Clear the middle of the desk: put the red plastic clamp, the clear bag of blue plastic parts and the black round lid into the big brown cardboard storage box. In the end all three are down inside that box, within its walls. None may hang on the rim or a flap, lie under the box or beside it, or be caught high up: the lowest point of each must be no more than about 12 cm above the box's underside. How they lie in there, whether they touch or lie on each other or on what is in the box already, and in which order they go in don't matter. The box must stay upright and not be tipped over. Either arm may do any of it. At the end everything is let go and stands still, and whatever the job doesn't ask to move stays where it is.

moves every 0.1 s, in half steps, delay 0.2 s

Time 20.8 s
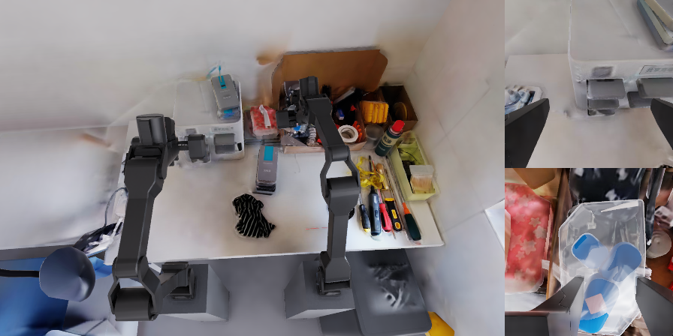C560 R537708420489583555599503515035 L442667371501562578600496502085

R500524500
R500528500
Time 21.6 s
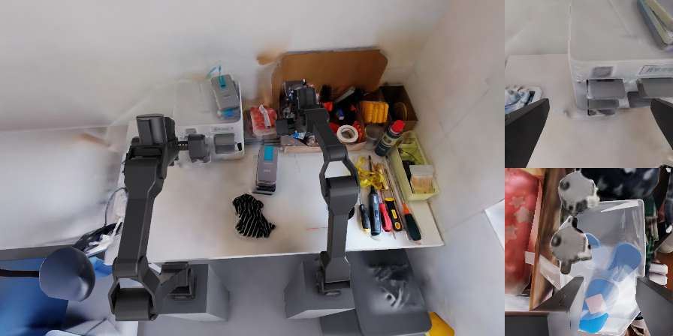C560 R537717420489582556599503515035 L442667371501562578600496502085

hold
hold
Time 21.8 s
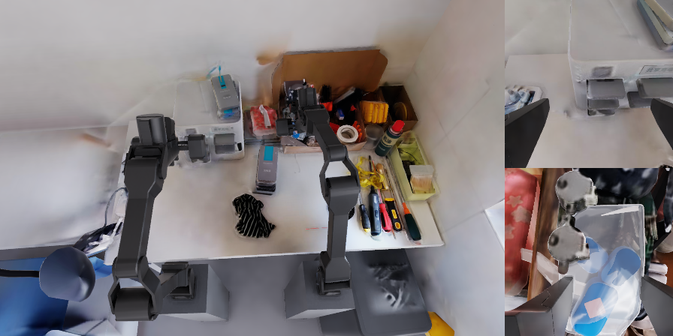C560 R537718420489582556599503515052 L442667371501562578600496502085

hold
hold
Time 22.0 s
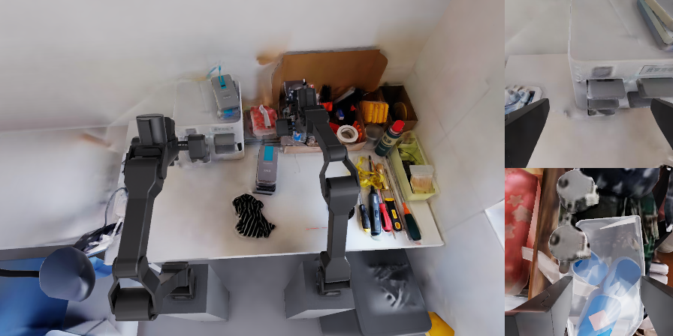C560 R537718419489582556599503515051 L442667371501562578600496502085

hold
R500492496
R500482488
R500482491
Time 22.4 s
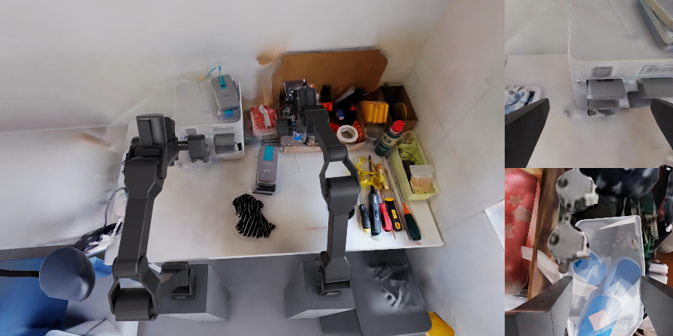C560 R537718419489582556599503515051 L442667371501562578600496502085

R501478490
R500476488
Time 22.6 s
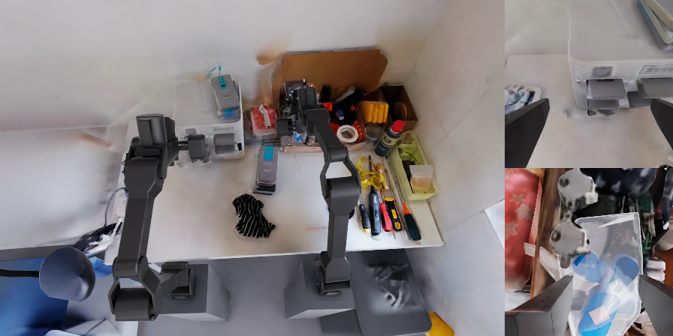C560 R537716418489582556599503515051 L442667371501562578600496502085

R501478490
R500476491500500500475
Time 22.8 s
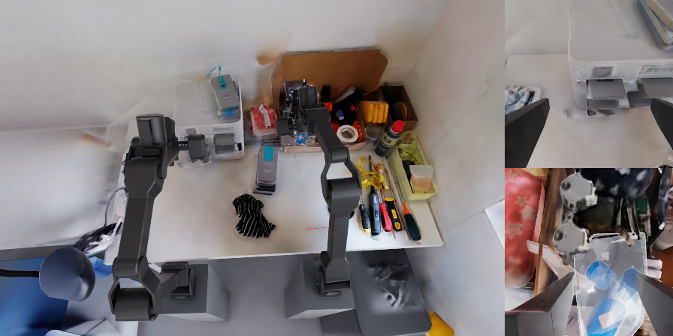C560 R537714417489582556599503515051 L442667371501562578600496502085

R500476488500500500475
R500478491502498499487
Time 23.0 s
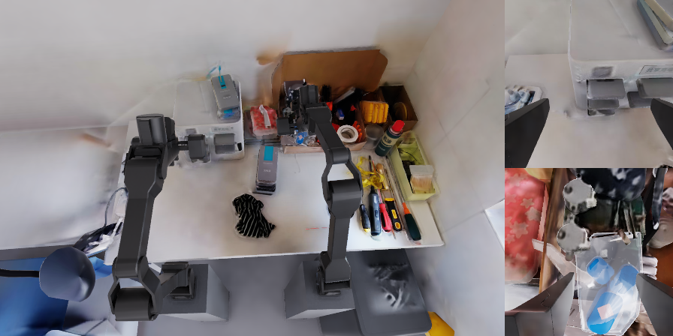C560 R537712416489582556599503515045 L442667371501562578600496502085

R498488497502498499508
R499498498
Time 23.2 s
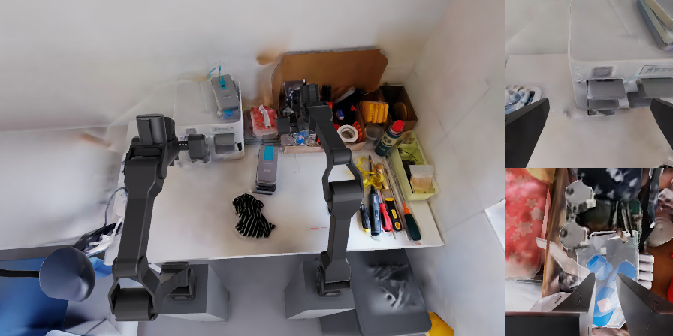C560 R537710415489582556599503515023 L442667371501562578600496502085

hold
hold
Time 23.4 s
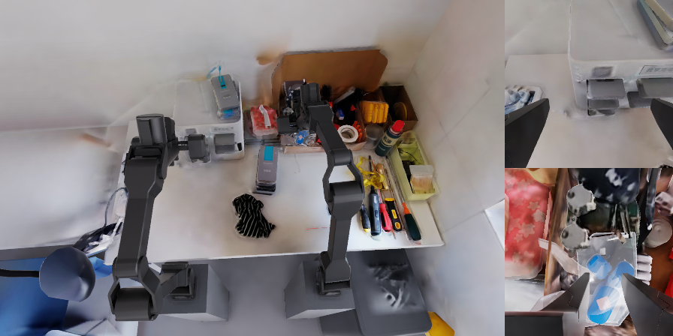C560 R537709415489582556599503515026 L442667371501562578600496502085

hold
hold
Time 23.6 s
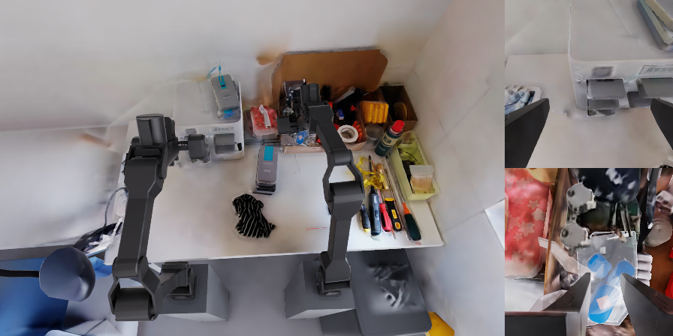C560 R537709415489582556599503515025 L442667371501562578600496502085

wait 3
R503500494498502501500
R515502478496504500500
R529506454491506500500
R542510428488510500500
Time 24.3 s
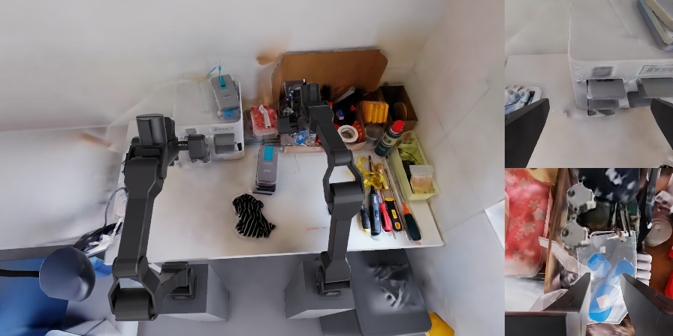C560 R538709414489582555599503515025 L442667371501562578600496502085

R549516403484512500500
R552522385482514501500
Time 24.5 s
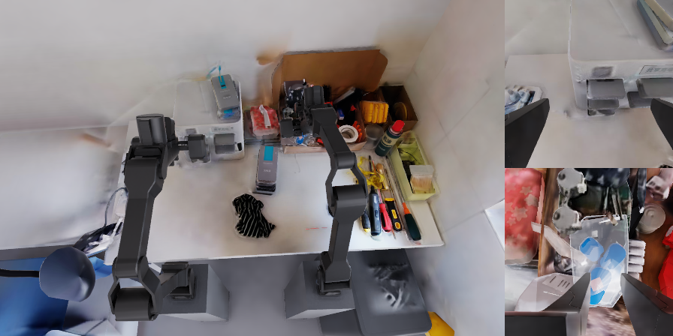C560 R541709409491584553599503512025 L442667371501562578600496502085

R553528371480516502500
R552534360479516500500
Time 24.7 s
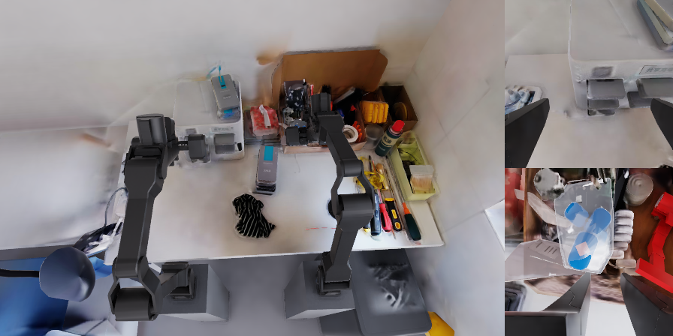C560 R546711399493587549600504508025 L442667371501562578600496502085

R545538357479516500500
R536544357479516500500
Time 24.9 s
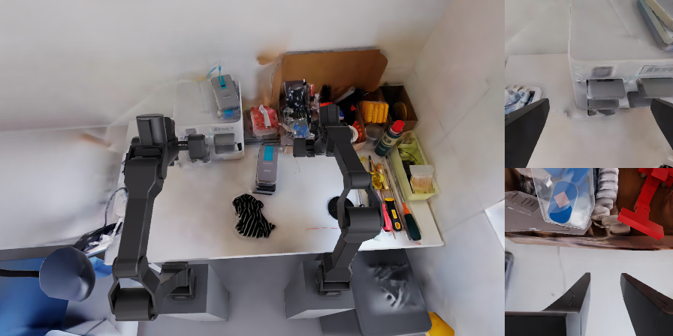C560 R552713385495590543600505502025 L442667371501562578600496502085

R527546365480516502500
R520544378483514503500
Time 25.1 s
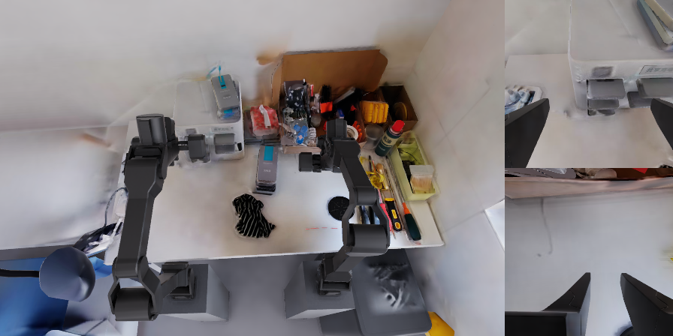C560 R556717371497593537600505496025 L442667371501562578600496502085

R513540398487512501500
R509532423489510501500
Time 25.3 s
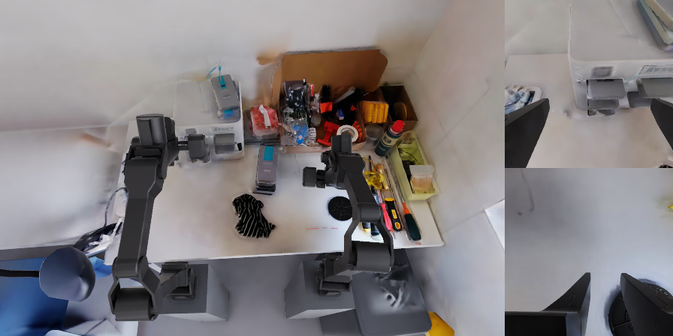C560 R558721358498595531599505490025 L442667371501562578600496502085

R504520454494506501500
R502506483
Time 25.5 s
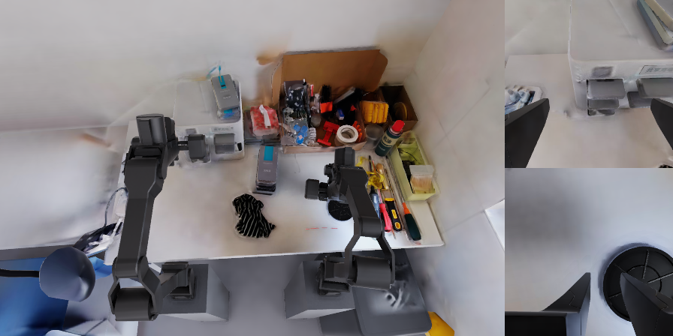C560 R560724348499596527599505486025 L442667371501562578600496502085

R500500496
hold
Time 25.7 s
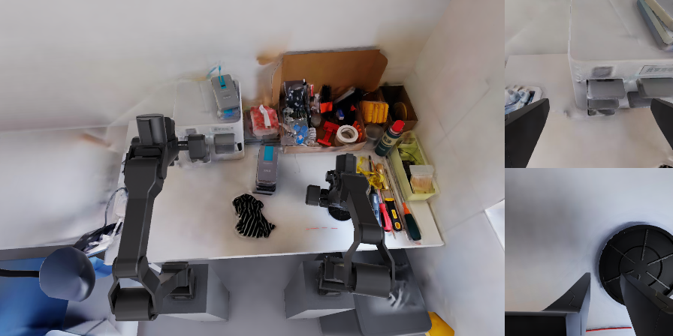C560 R560726345500597526599505484025 L442667371501562578600496502085

hold
hold
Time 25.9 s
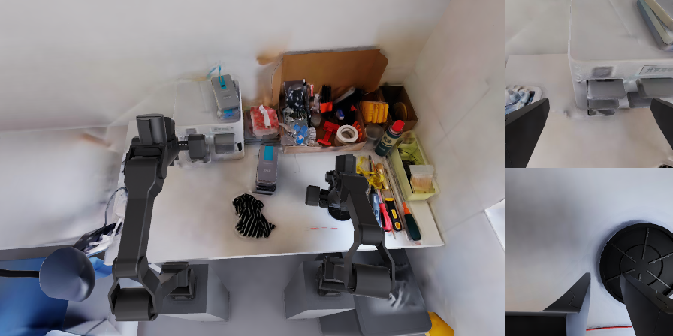C560 R560726344499597526599505485025 L442667371501562578600496502085

hold
R501512502
R500522504
R500522504
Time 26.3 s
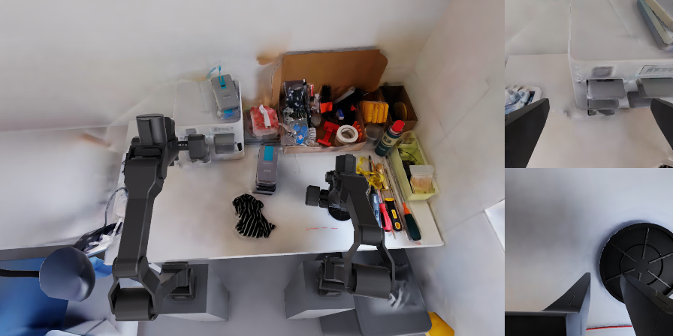C560 R560726344499597526599505484025 L442667371501562578600496502085

R500520504
R500520504
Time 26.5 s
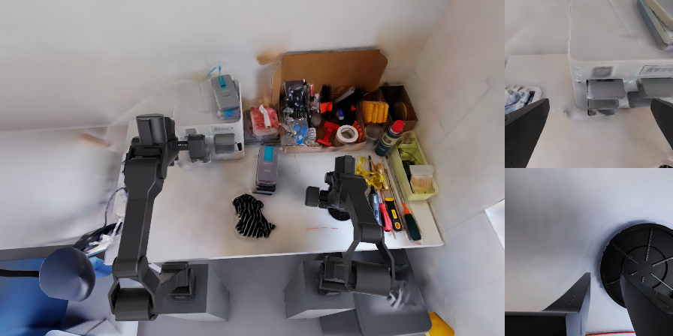C560 R560728345499597526599505484025 L442667371501562578600496502085

R500520504
R501514502
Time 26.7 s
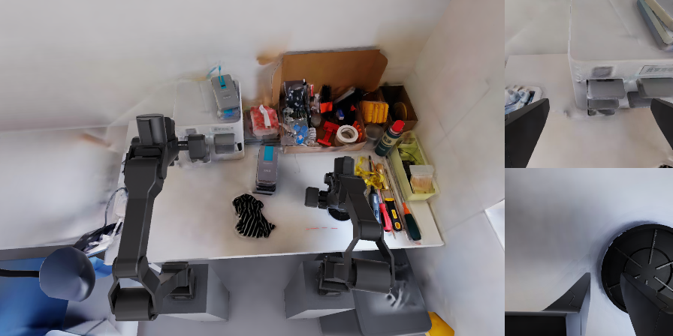C560 R560730345499597526599505484025 L442667371501562578600496502085

R501510502
R501510502
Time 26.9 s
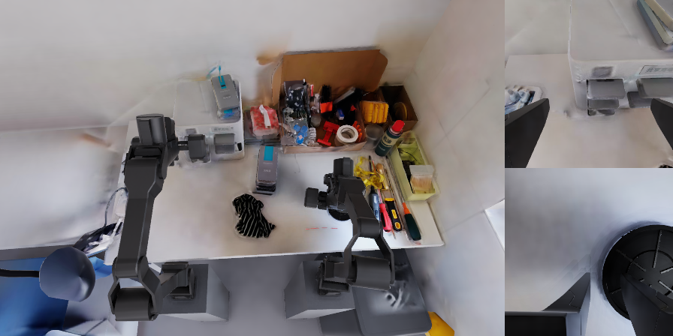C560 R560732345499597526599505484025 L442667371501562578600496502085

R501512502
R501510502
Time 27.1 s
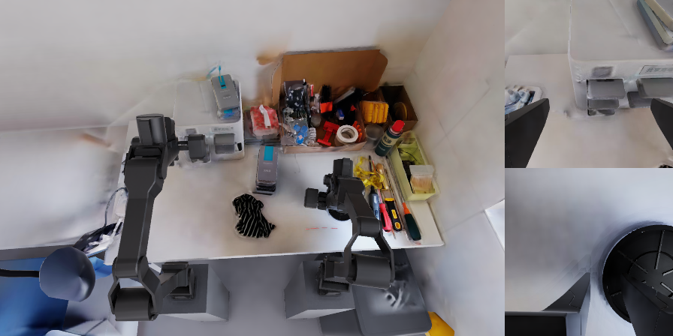C560 R560733346499597526599505484025 L442667371501562578600496502085

R500506500500500500475
R499504498498500501475
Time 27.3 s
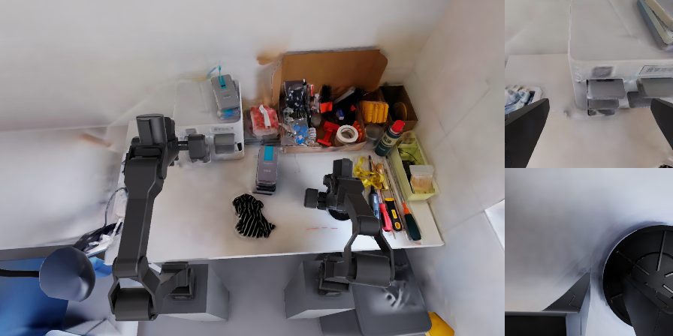C560 R560733346500596526599505484025 L442667371501562578600496502085

R498504497498500501488
R500506496
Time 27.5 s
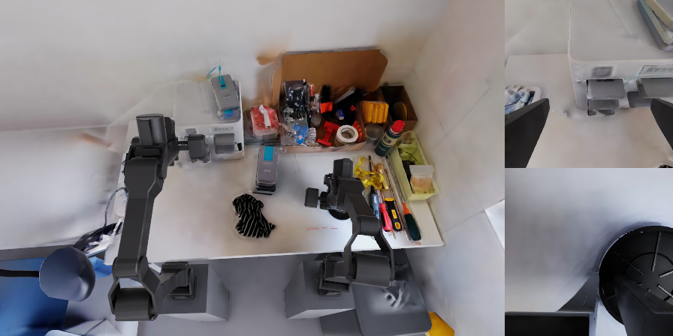C560 R561733347501596527599504484008 L442667371501562578600496502085

R500506496
R499506494
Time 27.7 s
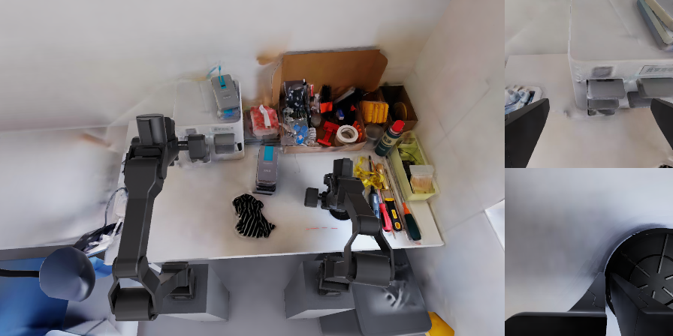C560 R561733347500596527599504484003 L442667371501562578600496502085

R499492494
R500482496
R500472500
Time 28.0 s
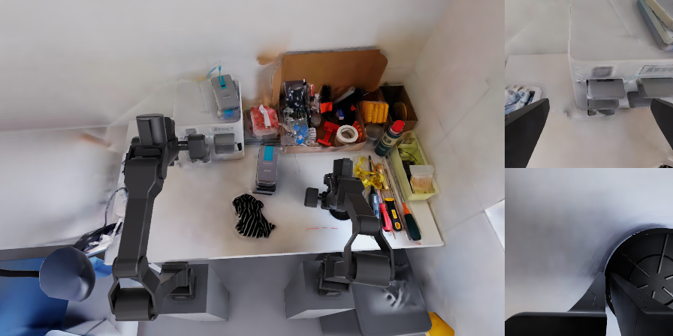C560 R561733347500596527599504484003 L442667371501562578600496502085

R499470498
R499480503
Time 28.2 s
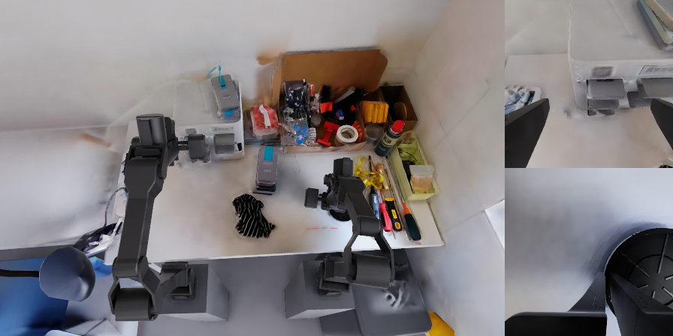C560 R560732345500597525599504484003 L442667371501562578600496502085

R498494501
hold
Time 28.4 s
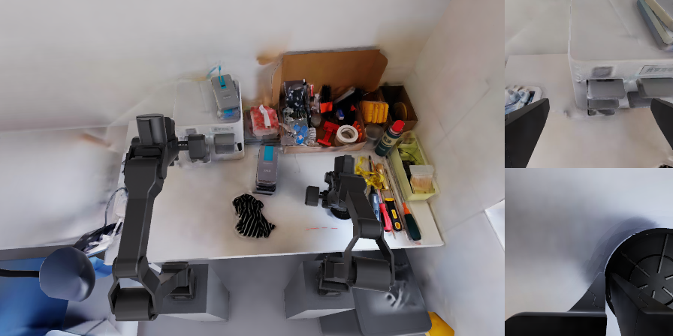C560 R560729346500597525599504484003 L442667371501562578600496502085

hold
hold
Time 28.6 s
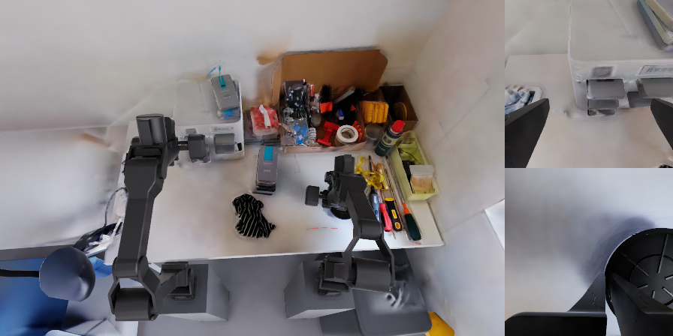C560 R560729346500597525599504484003 L442667371501562578600496502085

R501498506
R502488520503498501497
R504478539504496500497
R509470560506494499497
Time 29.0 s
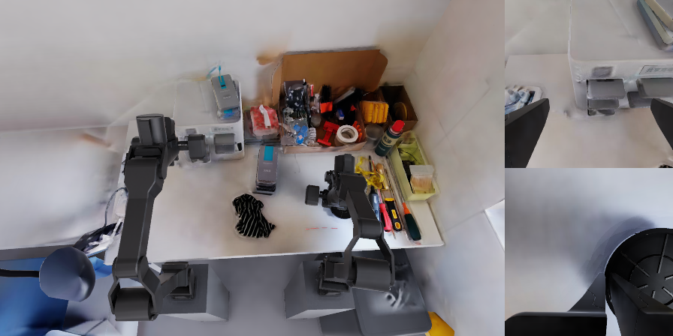C560 R560728347500597525599504484003 L442667371501562578600496502085

R510462575506494499497
R511456588509492500497
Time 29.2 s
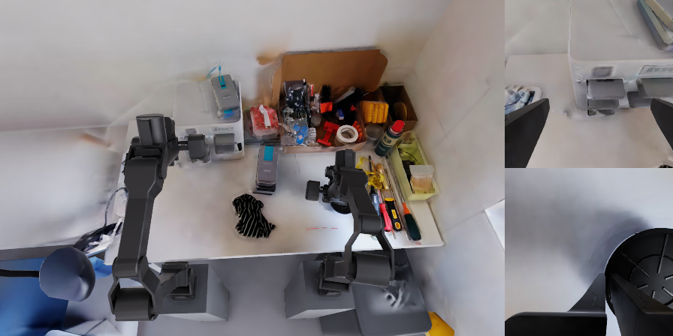C560 R561726351499596527599505486003 L442667371501562578600496502085

R513454600511492499497
R515456607511490499497
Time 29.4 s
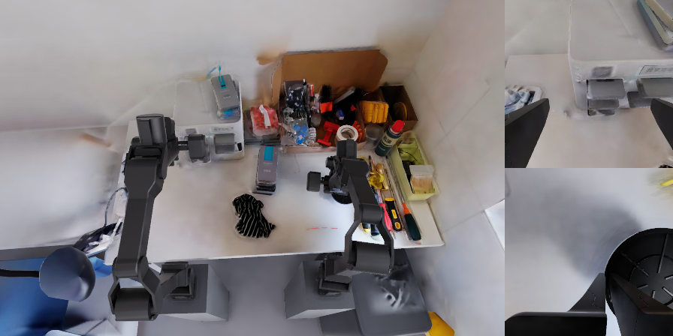C560 R562722359499596529599505488003 L442667371501562578600496502085

R515456611511490499497
R515458611511490499497
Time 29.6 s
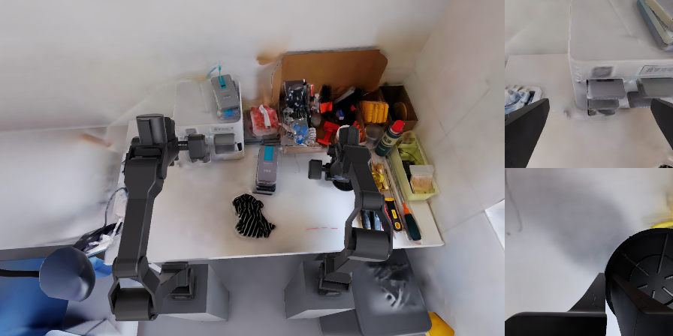C560 R563718369498594533600505491003 L442667371501562578600496502085

R517462610512490498497
R516468606512490498497
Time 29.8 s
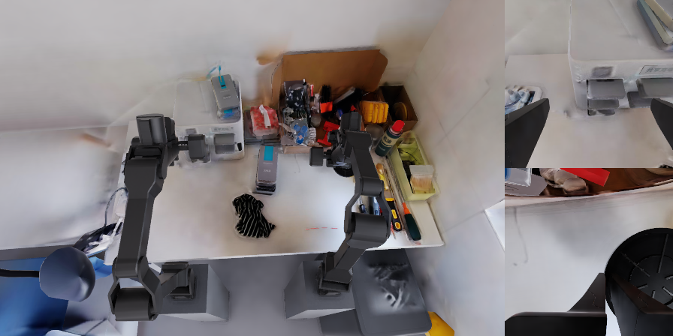C560 R565714381497593536600505495003 L442667371501562578600496502085

R516474597511490499497
R514478586511492499497
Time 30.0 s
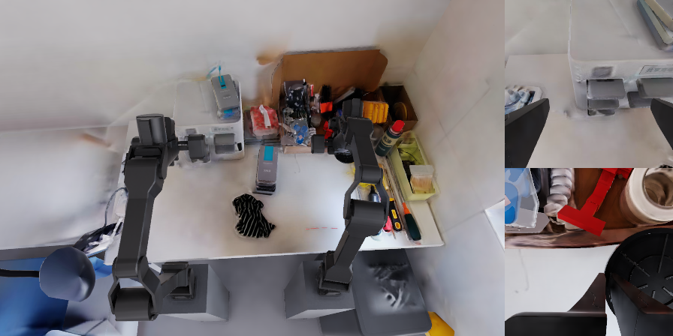C560 R566711392497592540600504499003 L442667371501562578600496502085

R514484577510492497497
R513488567508492498497
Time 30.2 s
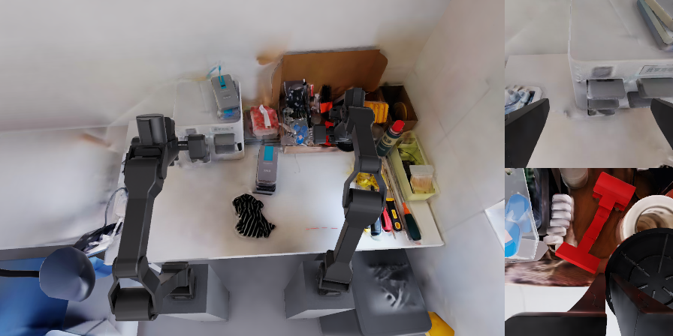C560 R568708401496590543600504502003 L442667371501562578600496502085

R509492552506494499497
R505492536505496497497
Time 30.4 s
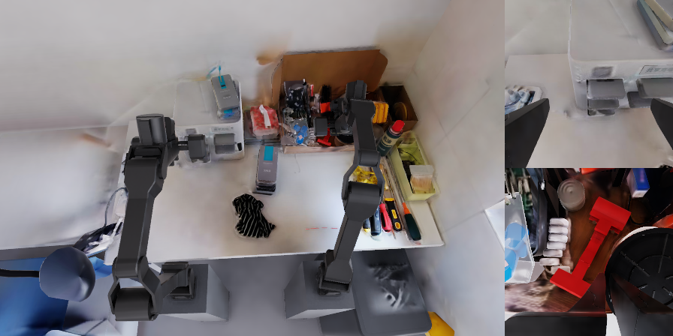C560 R569707409495589545600503505003 L442667371501562578600496502085

R503496521
R502498508
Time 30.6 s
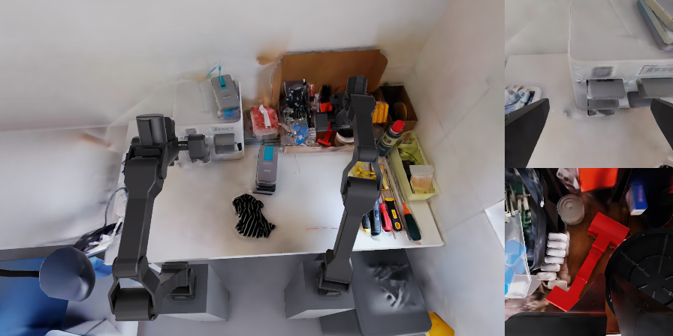C560 R570707413495588547600503507003 L442667371501562578600496502085

hold
hold
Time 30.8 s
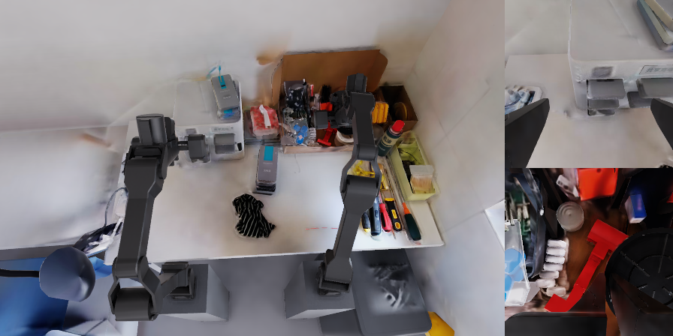C560 R569706415495588548600502507003 L442667371501562578600496502085

hold
hold
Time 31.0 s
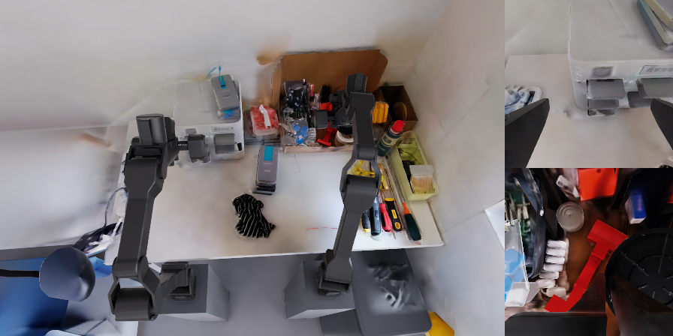C560 R570706415495588548600502507003 L442667371501562578600496502085

R500510500494500501497
R500516500489500501497
R502518499488500502497
R502514499492500502497
